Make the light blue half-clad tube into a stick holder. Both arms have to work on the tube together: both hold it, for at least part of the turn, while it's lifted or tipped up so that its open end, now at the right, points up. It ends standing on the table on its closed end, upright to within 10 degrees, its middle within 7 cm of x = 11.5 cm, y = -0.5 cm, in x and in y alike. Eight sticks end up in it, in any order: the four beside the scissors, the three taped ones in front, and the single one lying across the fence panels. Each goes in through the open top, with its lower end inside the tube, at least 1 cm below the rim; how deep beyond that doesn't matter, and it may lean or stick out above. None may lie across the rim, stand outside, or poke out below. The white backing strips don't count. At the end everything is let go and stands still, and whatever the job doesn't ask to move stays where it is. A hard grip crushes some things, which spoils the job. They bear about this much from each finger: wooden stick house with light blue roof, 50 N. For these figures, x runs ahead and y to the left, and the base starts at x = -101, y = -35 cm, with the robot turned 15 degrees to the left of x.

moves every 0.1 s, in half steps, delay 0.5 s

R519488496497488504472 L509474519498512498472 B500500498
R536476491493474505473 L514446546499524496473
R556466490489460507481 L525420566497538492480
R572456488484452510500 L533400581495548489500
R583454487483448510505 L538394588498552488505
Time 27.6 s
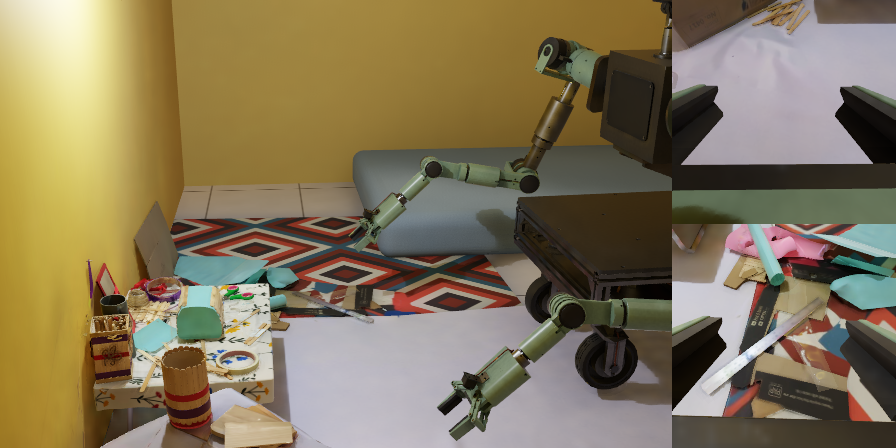C521 R510725803428568487484502599073e648680832 L552736585428568489489504599074e691681599 E500534

R585450487482444512500 L538386592495554489500
R584446487482444512500 L538388592495552489500
R584446487483446510500 L538388588495552489500
R584446487483444510500 L538386588495554489500
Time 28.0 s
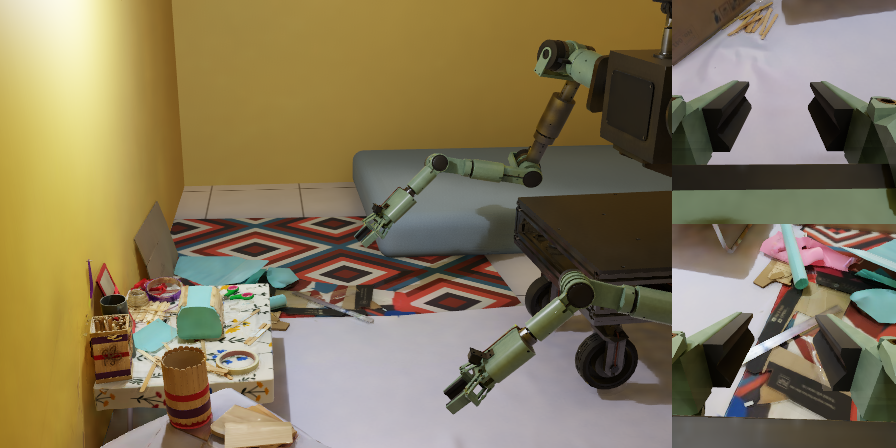C521 R520719801431563464458506590047e653678847 L557721597431572505514507599047e690678588 E500534

R585446485483444510500 L538384592495554489500
R583444487483446510500 L538386590495554489500
R584444487485444510500 L536382590495554491500
R576450490486448510500 L539390586495552491500
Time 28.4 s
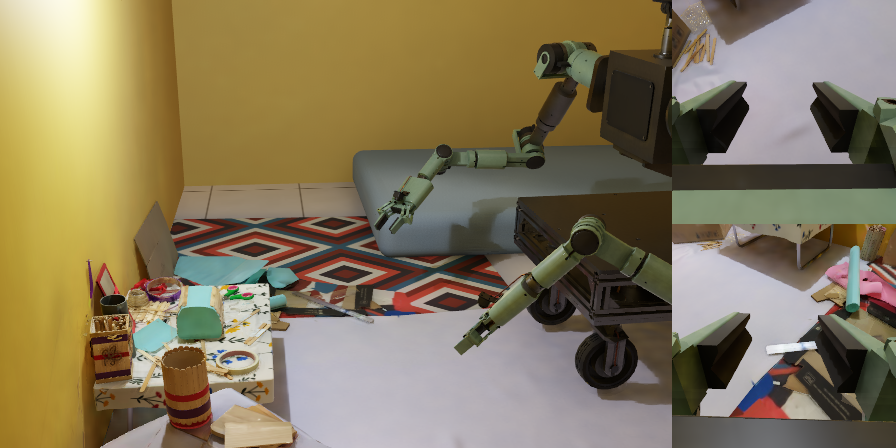C521 R541707798452550428419508558048e657670869 L567695618447579530557507582047e673667571 E500534

R570454489486452510500 L536394580495548491500
R549466493491466507500 L524420560495536493500
R535474495494476503500 L519446541497526495500
R517486496496488501500 L509470521498512498500
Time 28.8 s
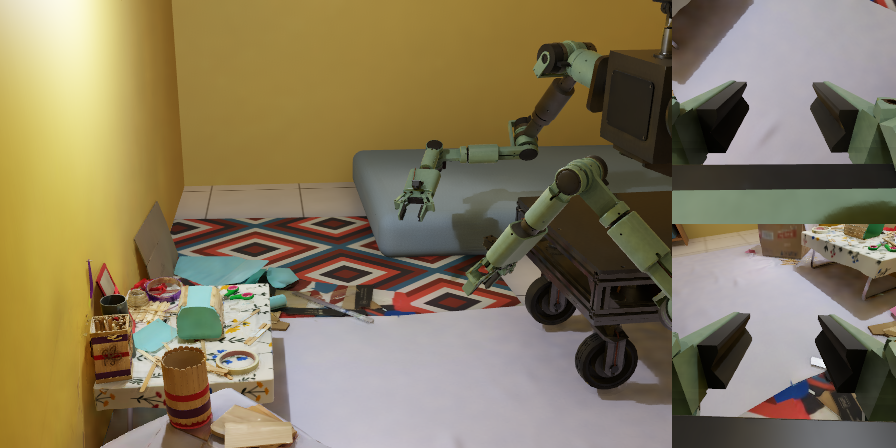C521 R560696796484538409402505519048e651666874 L576672638469584545585503553047e648654567 E500534

R502494498 L503490506
hold
hold
B505501500
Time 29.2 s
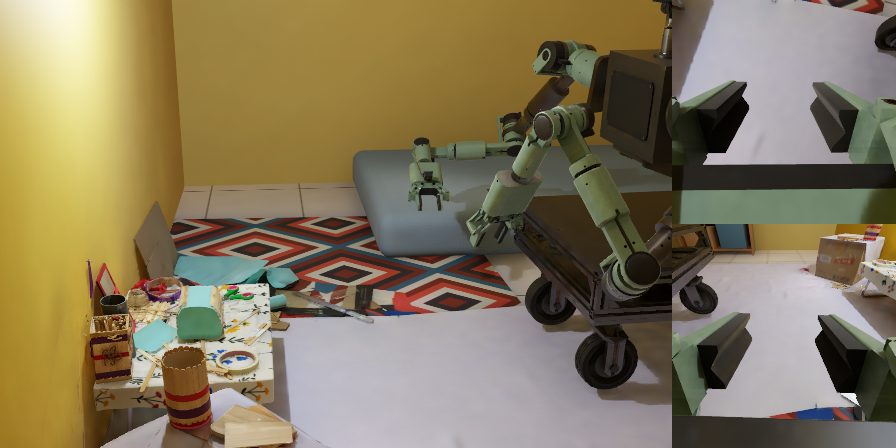C521 R570690795504532405400500496048e644664875 L580658649484586549595500531047e631643571 E500534

B510502500
B515503500
B518504500
B519504500
B519504500
B519504500
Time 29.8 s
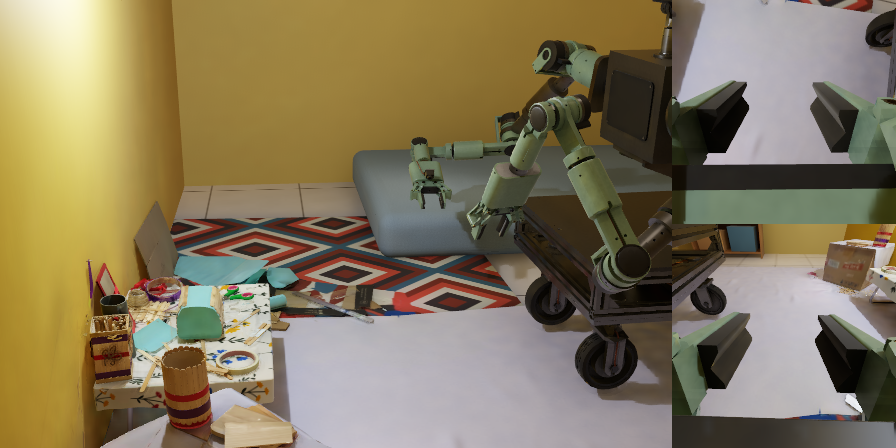C521 R570690795505531405400500495048e642664875 L580657649485586548595500530047e628642571 E500534

B519505500
B519505500
B520505500
B520504500
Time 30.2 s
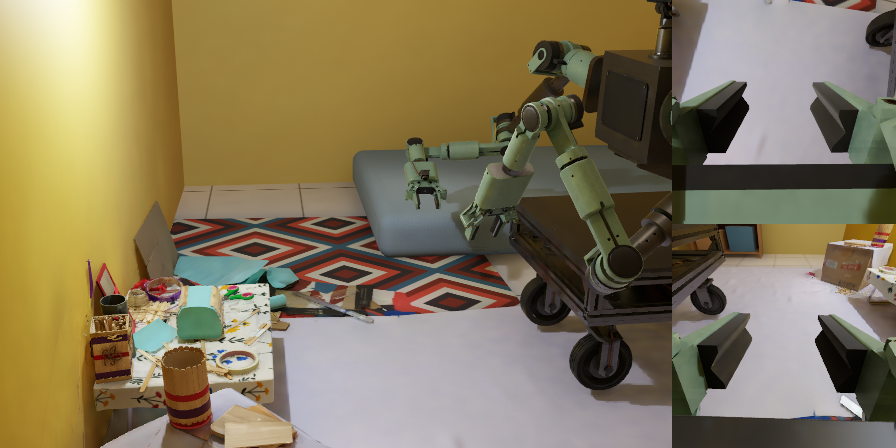C521 R564690793505531405400500495048e638664873 L575657647485586548595500530047e623641570 E500534

B520504500
B519504500
B519505500
B519505500
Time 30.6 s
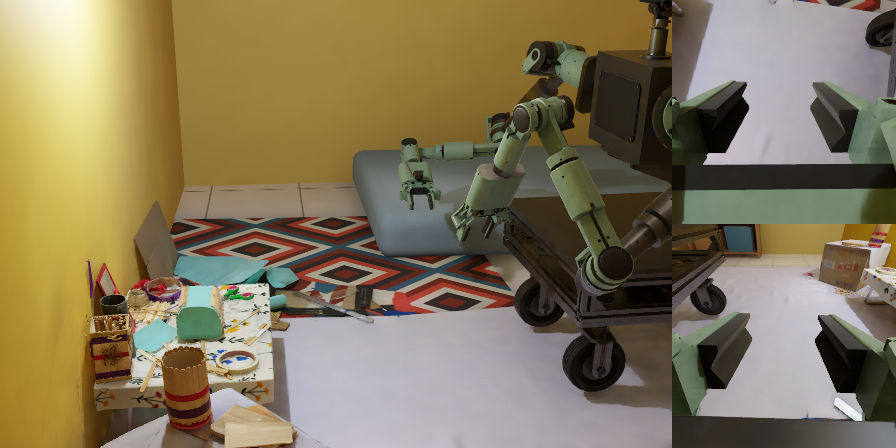C521 R560690791505531405400500495048e633664872 L571657646485586548595500530047e619641568 E500534

B519505500
B519504500
B519504500
B519504500
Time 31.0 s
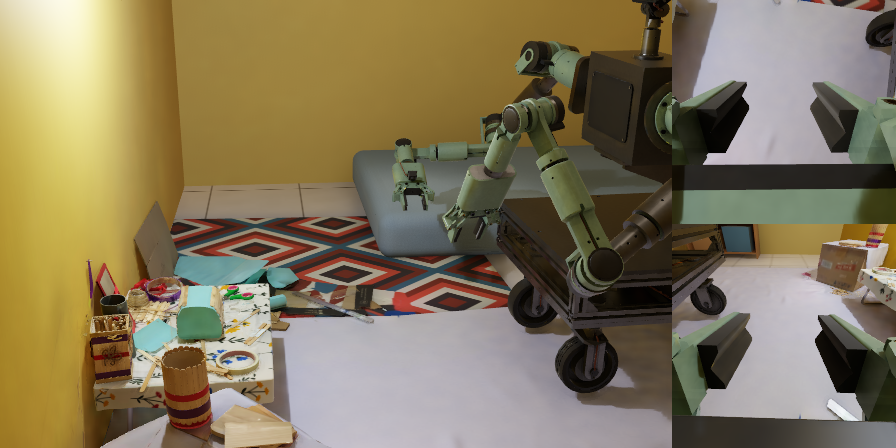C521 R555690790505531405400500495048e628664870 L566657644485586548595500531047e614641567 E500534

B520504500
B520505500
B520505500
B519505500
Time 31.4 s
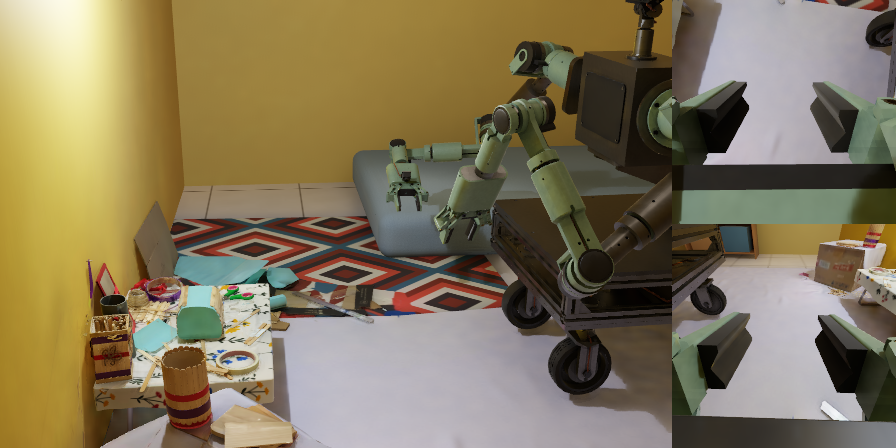C521 R550690788505531405400500495048e623664868 L561657642485586548595500530047e609641565 E500534

B519505500
B519504500
B519504500
B519504500
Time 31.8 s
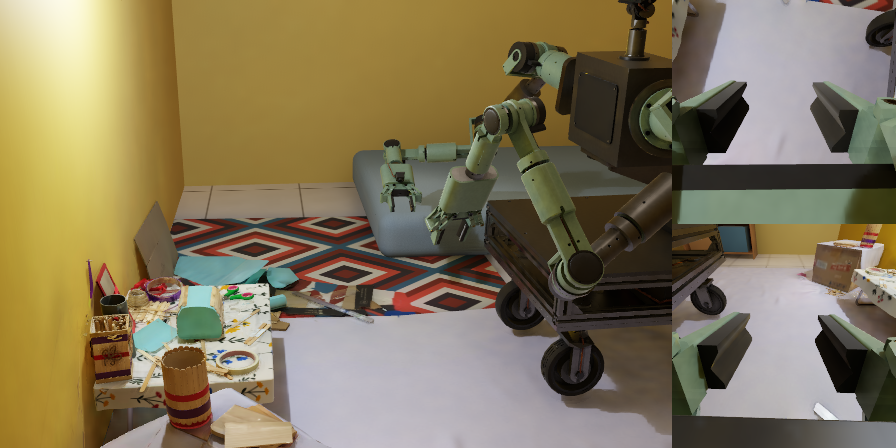C521 R545690787505531405400500495048e618664867 L556657641485586548595500531047e604641564 E500534

B519504500
B519505500
B520505500
B520505500
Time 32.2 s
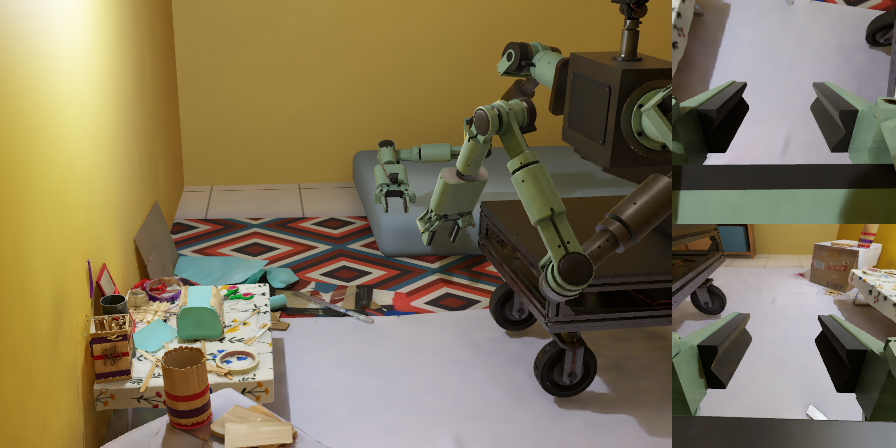C521 R541690785505531405400500495048e614664865 L552657639485586548595500531047e600641562 E500534

B520504500
B519504500
B519504500
B519504500
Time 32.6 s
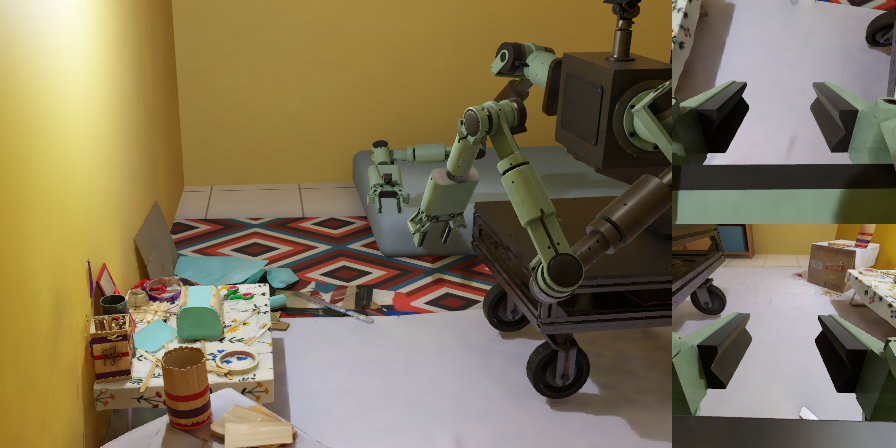C521 R536690783505531405400500495048e609664864 L547657637485586548595500531047e595641560 E500534

B519505500
B519505500
B519505500
B519504500
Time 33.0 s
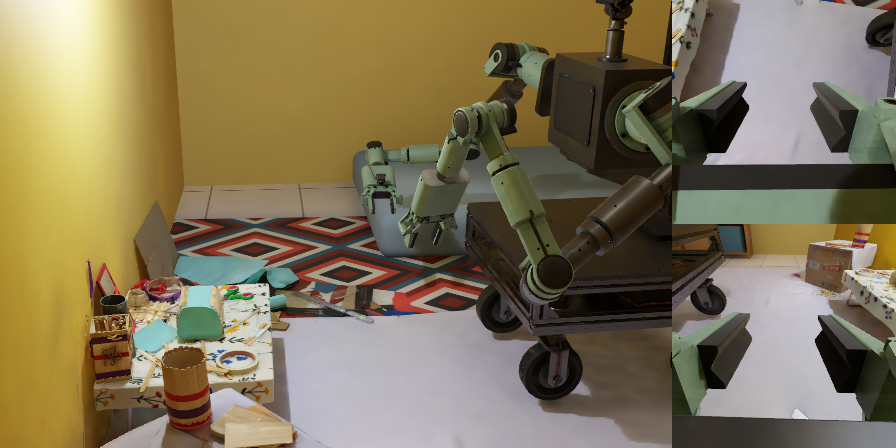C521 R531690782505531405400500495048e605664862 L542657636485586548595500531047e590641559 E500534

B520504500
B520504500
B520505500
B519505500
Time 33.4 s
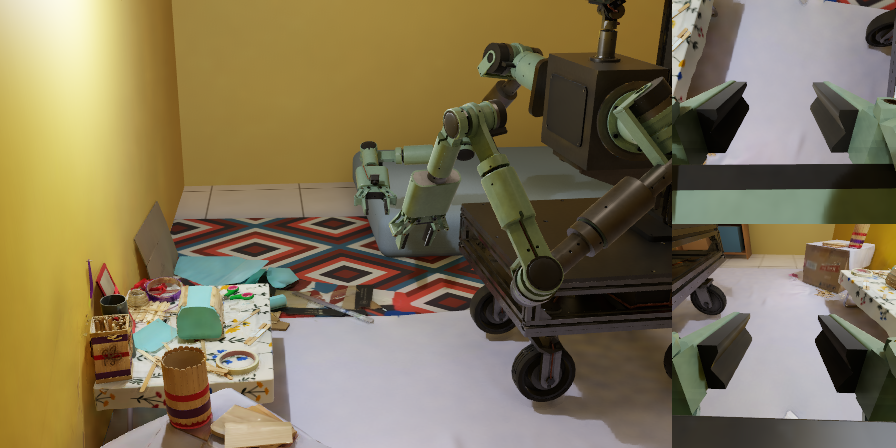C521 R527690780505531405400500495048e600664861 L538657634485586548595500531047e586641557 E500534

B519505500
B519504500
B519504500
B519504500
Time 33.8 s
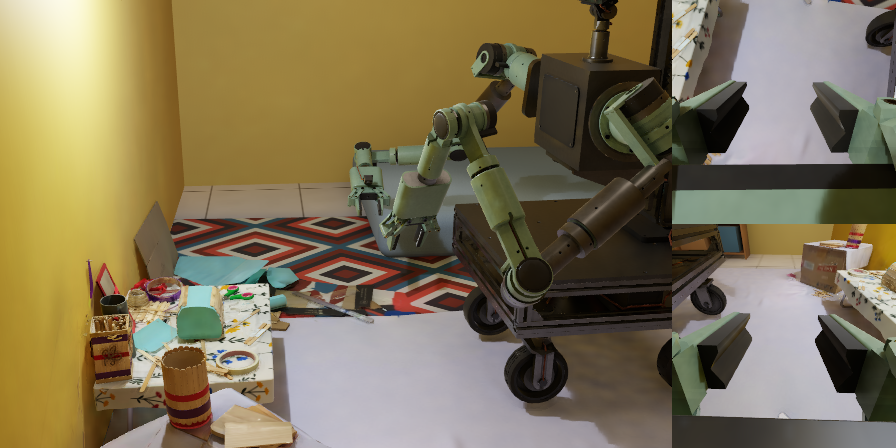C521 R521690779505531405400500495048e594664859 L532657633485586548595500531047e580641556 E500534

B519504500
B519505500
B520505500
B520505500
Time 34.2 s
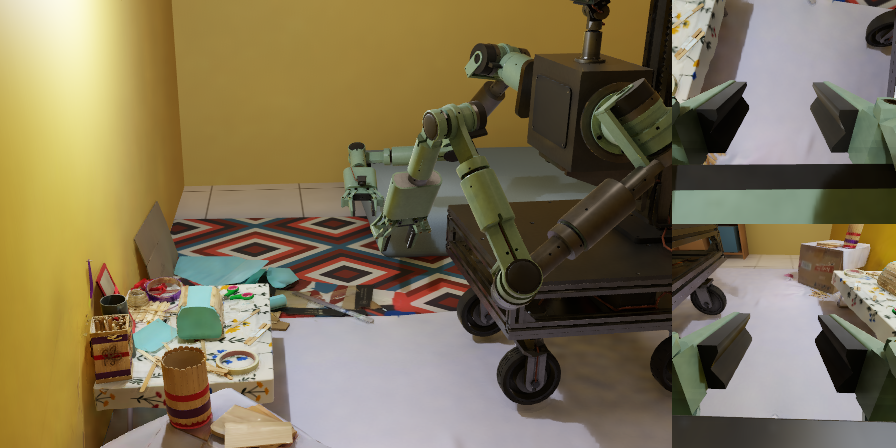C521 R517690777505531405400500495048e590664857 L528657631485586548595500531047e576641554 E500534

B520505500
B519504500
B519504500
B519504500
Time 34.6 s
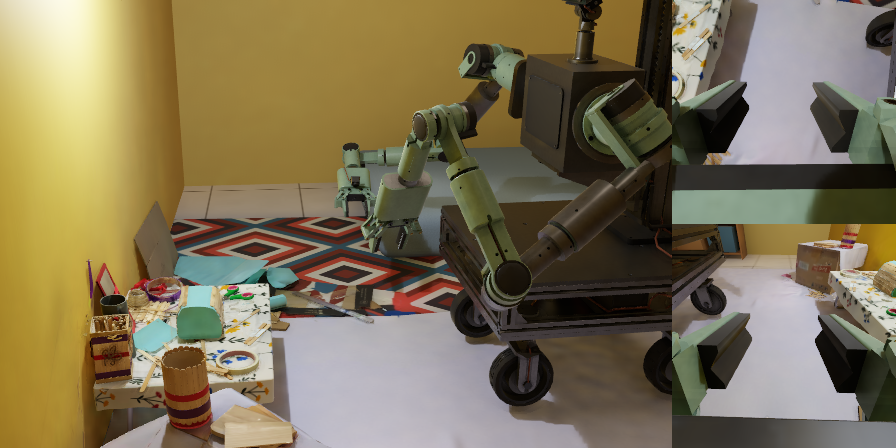C521 R512690776505531405400500495048e585664856 L523657630485586548595500531047e571641553 E500534

B519504500
B519505500
B519505500
B519505500
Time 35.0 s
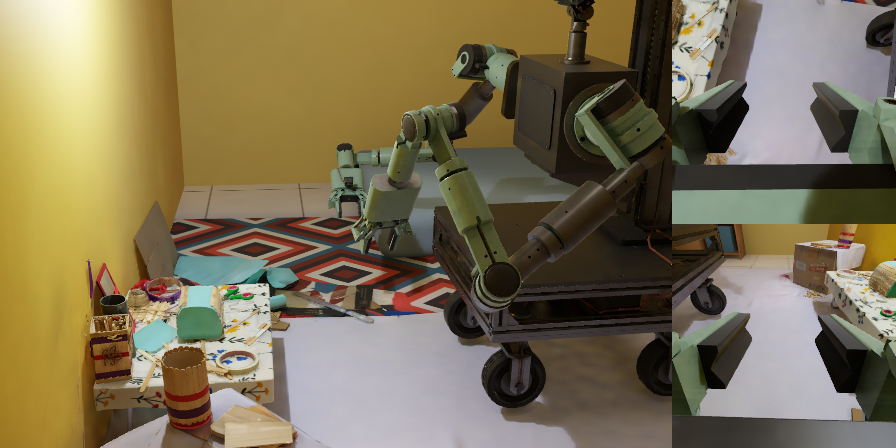C521 R508690774505531405400500495048e581664854 L518657628485586548595500531047e566641551 E500534

B520504500
B520504500
B520504500
B519504500
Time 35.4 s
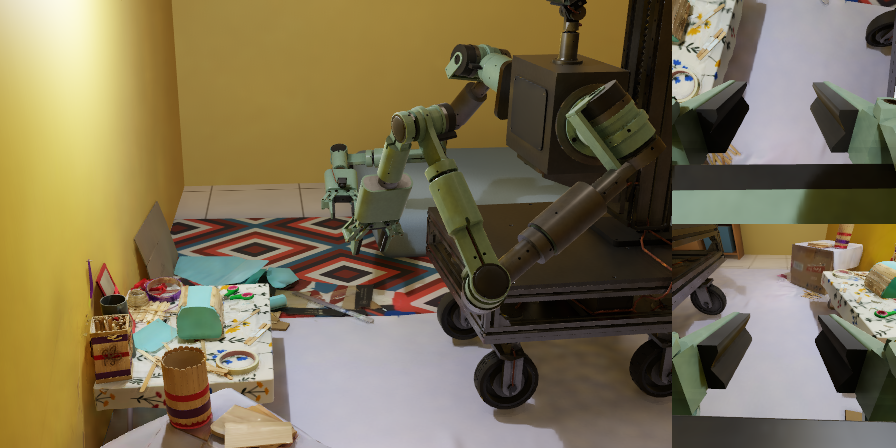C521 R503690772505531405400500495048e576664853 L514657626485586548595500531047e562641549 E500534

B519505500
B519505500
B519505500
B519504500
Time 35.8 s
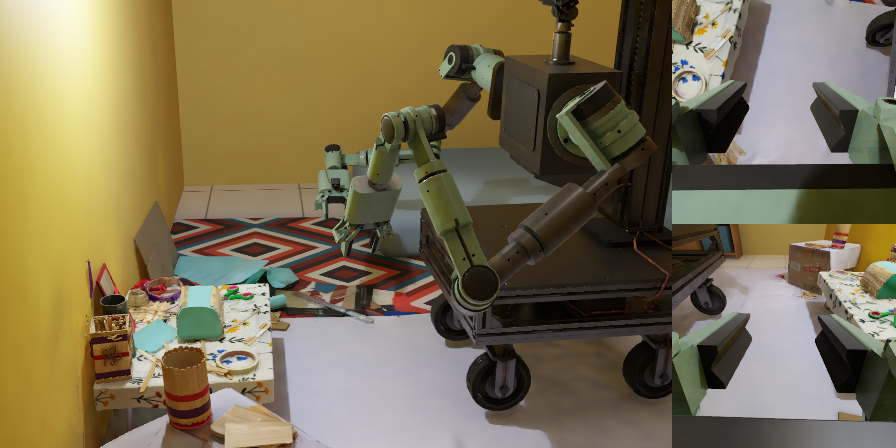C521 R498690771505531405400500495048e571664851 L509657625485586548595500531047e557641548 E500534

B519504500
B519504500
B520505500
B520505500
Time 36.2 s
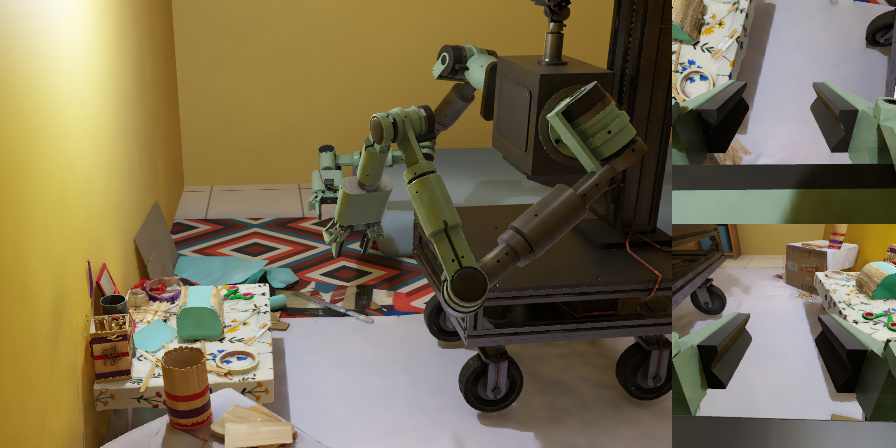C521 R493690769505531405400500495048e566664849 L504657623485586548595500531047e552641546 E500534

B520505500
B519504500
B519504500
B519504500
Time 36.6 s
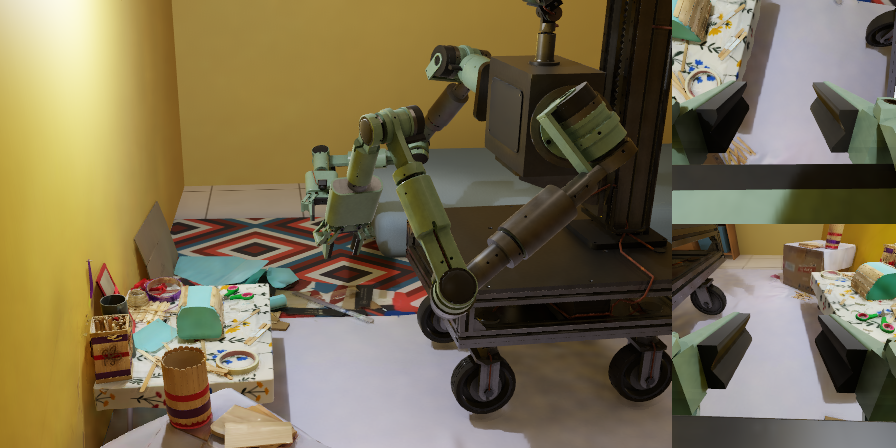C521 R488690767505531405400500495048e561664847 L499657621485586548595500531047e547641544 E500534

B519504500
B519505500
B519505500
B519505500
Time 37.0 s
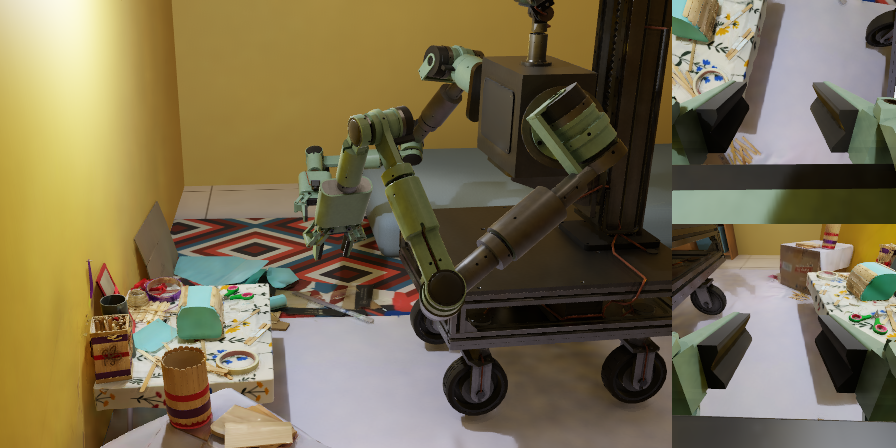C521 R484690766505531405400500495048e557664846 L494657620485586548595500531047e542641543 E500534

B520505500
B520504500
B520504500
B519504500
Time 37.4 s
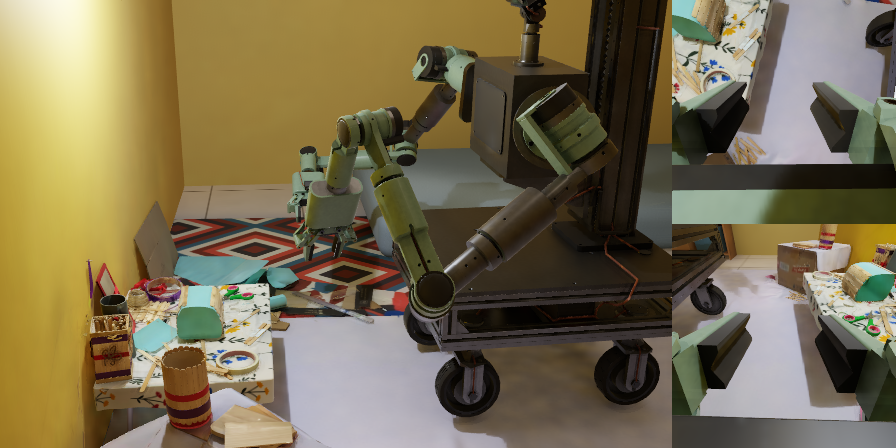C521 R478690764505531405400500495048e551664844 L489657618485586548595500531047e537641541 E500534

B519504500
B519505500
B519505500
B519505500
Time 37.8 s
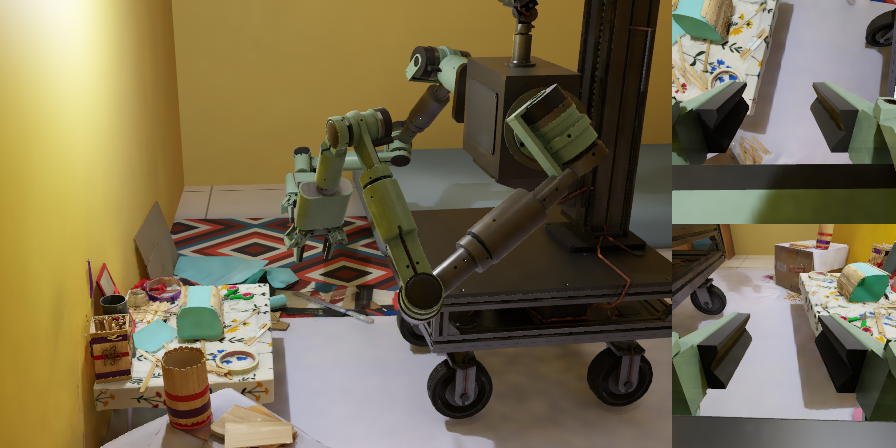C521 R473690762505531405400500495048e547664843 L484657617485586548595500531047e532641539 E500534

B519504500
B519504500
B520504500
B520504500
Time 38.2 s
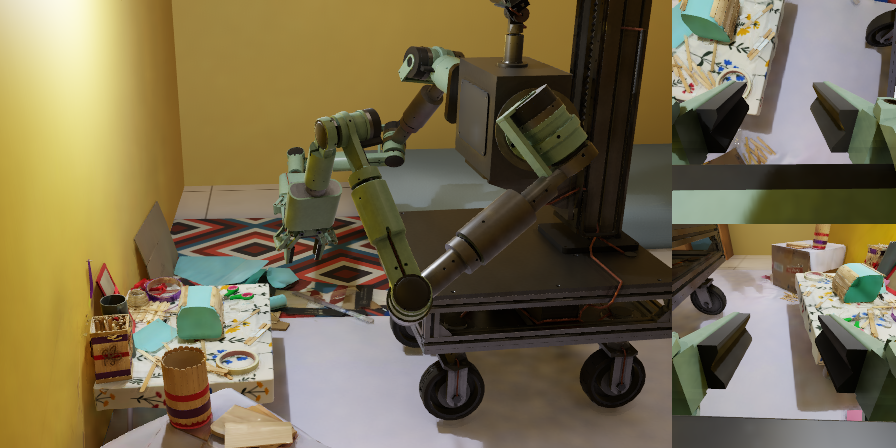C521 R469690761505531405400500495048e542664841 L480657615485586548595500531047e528641538 E500534

B520505500
B519505500
B519505500
B519504500
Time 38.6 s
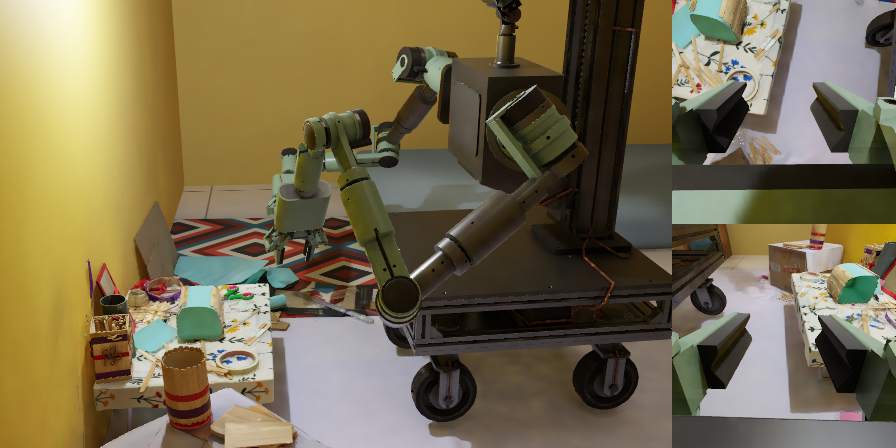C521 R465690759505531405400500495048e538664840 L475657614485586548595500531047e523641536 E500534

B519504500
B519504500
B519505500
B519505500
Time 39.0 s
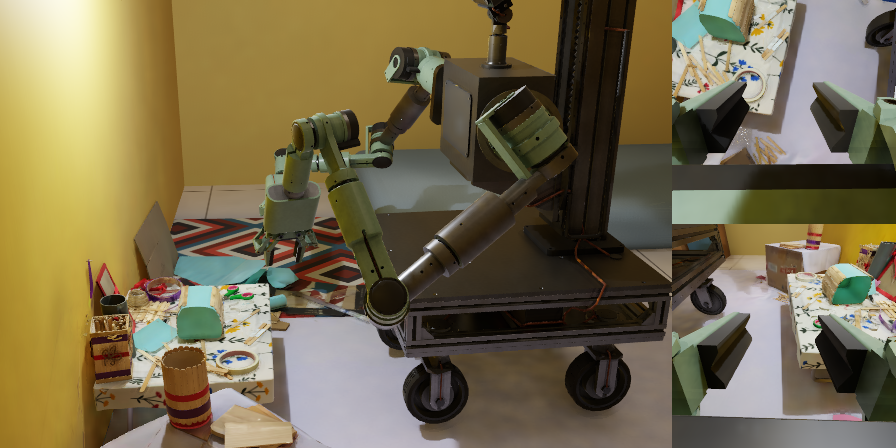C521 R459690757505531405400500495048e532664838 L470657612485586548595500531047e518641535 E500534

B520505500
B520504500
B520504500
B519504500
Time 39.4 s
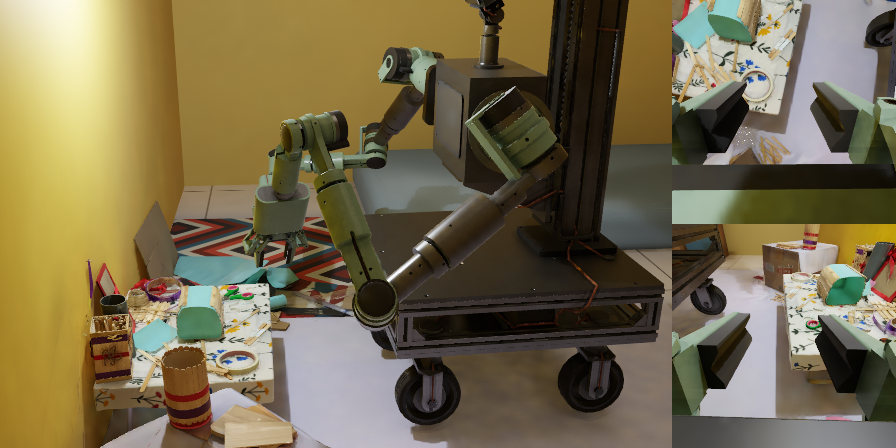C521 R454690756505531405400500495048e527664836 L465657610485586548595500531047e513641533 E500534

B519504500
B519505500
B519505500
B519505500
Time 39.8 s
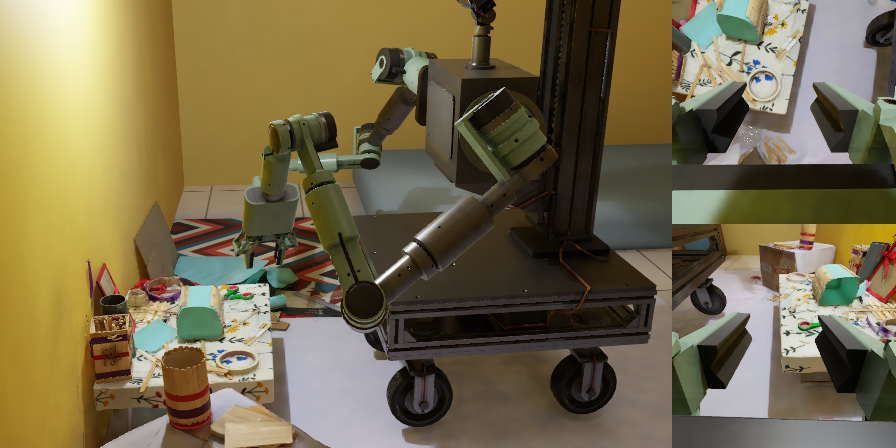C521 R450690755505531405400500495048e523664835 L461657609485586548595500531047e509641532 E500534

B519504500
B519504500
B519504500
B520505500
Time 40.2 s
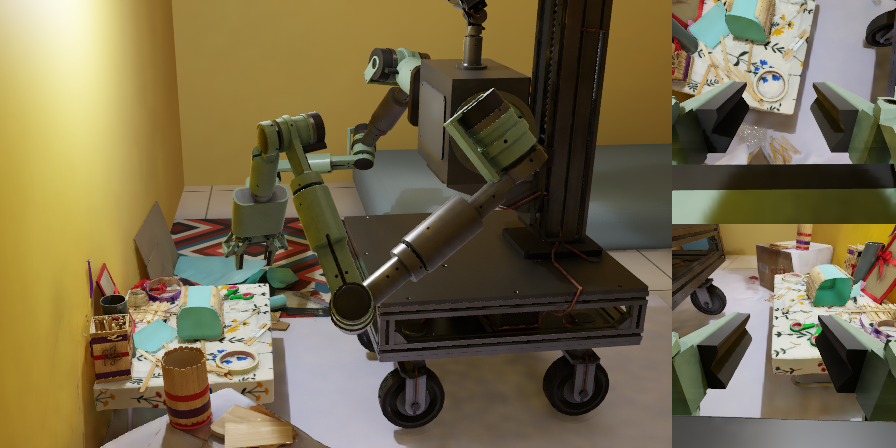C521 R445690753505531405400500495048e518664833 L456657607485586548595500531047e504641530 E500534

B520505500
B520505500
B520504500
B519504500
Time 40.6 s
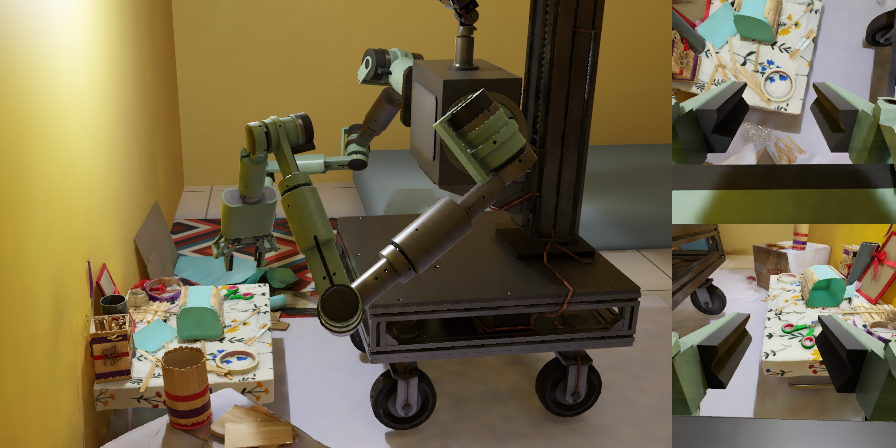C521 R440690751505531405400500495048e513664831 L451657605485586548595500531047e499641528 E500534

B519504500
B519504500
B519505500
B519505500
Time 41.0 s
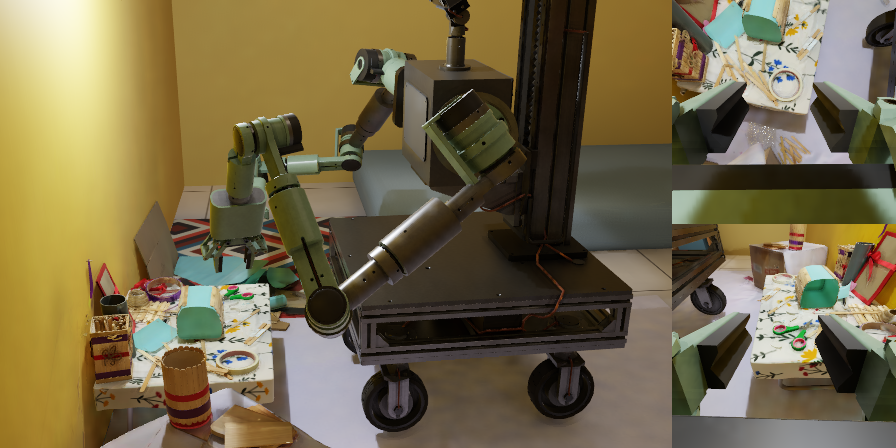C521 R435690749505531405400500495048e508664830 L446657604485586548595500531047e494641527 E500534

B519505500
B519505500
B519504500
B519504500
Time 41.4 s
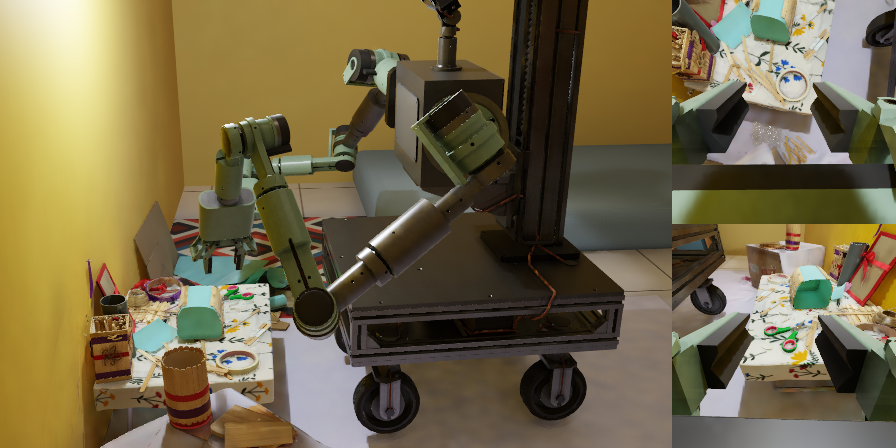C521 R430690748505531405400500495048e503664828 L441657602485586548595500531047e489641525 E500534

B520504500
B520504500
B520505500
B519505500
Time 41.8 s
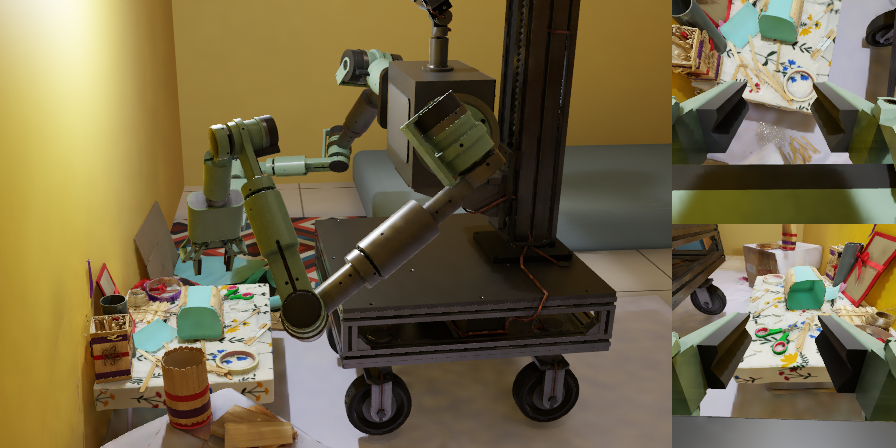C521 R426690746505531405400500495048e499664827 L437657601485586548595500531047e485641523 E500534

B519505500
B514503500
B509502500
B505501500
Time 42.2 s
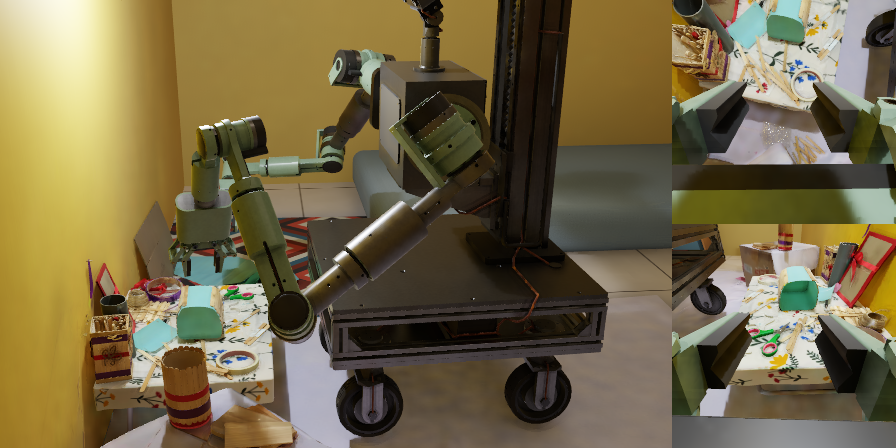C521 R421690745505531405400500495048e494664825 L432657599485586548595500531047e480641522 E500534

hold
hold
hold
E500622
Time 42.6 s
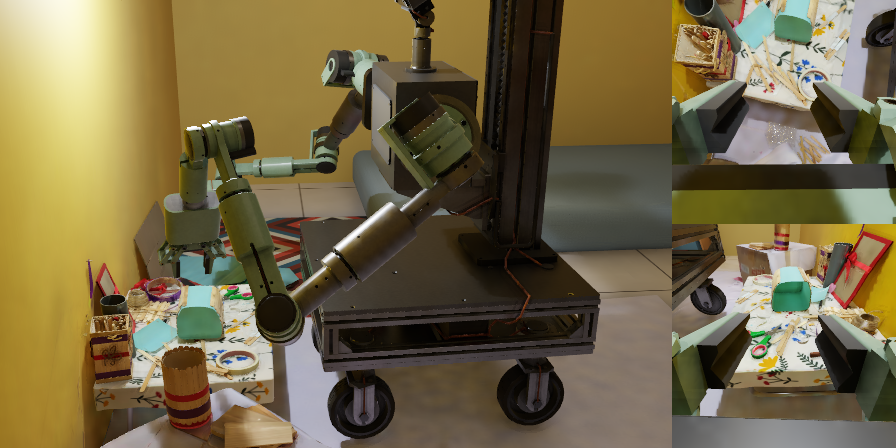C521 R417690743505531405400500495048e491664824 L428657598485586548595500531047e476641521 E500534

E500622
E500576
E500519
hold
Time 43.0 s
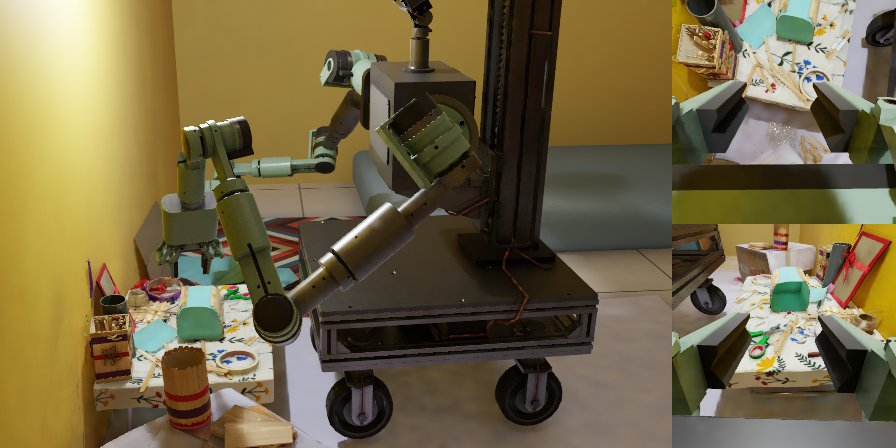C521 R417690743505531405400500495048e490664824 L428657598485586548595500531047e476641520 E500543

hold
R505510480498498498500 L492508529496502501500
R510520459495498495500 L482516556490502501500
R515530437491496495500 L475520583486502500500
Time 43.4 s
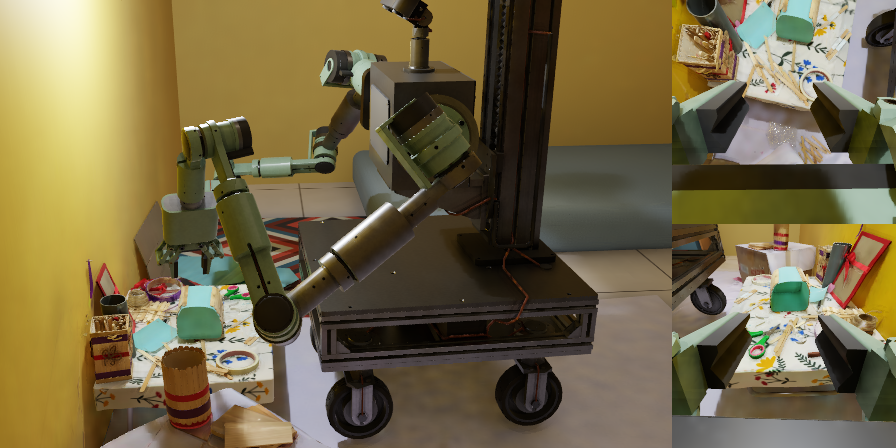C521 R417690743505531405400500495048e490664823 L428657598485586548595500531047e474641522 E500558

R518536424491496493500 L470524603484504500500
R520538416489496490500 L469526609482504500500
R520540416489496490500 L467526607482504500500
R520540414489496490500 L467526609482504500500
R518538414489496492500 L467524609482504500500
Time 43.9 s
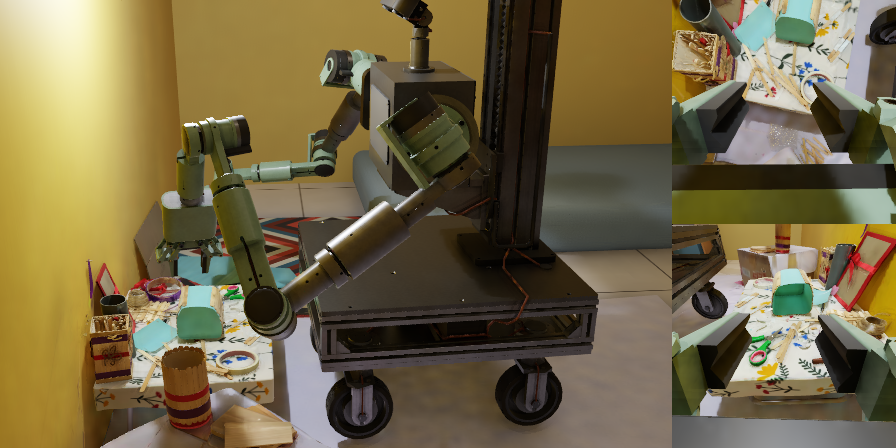C521 R419694734508527404400503493048e489668816 L424661611486590541596502529047e468639534 E500558

R518538414491496493500 L469526611482504500500
R518538414491496493500 L471524611482504502500
R515534419495498495500 L470524605482504500500
R513528423 L472522603482504500500
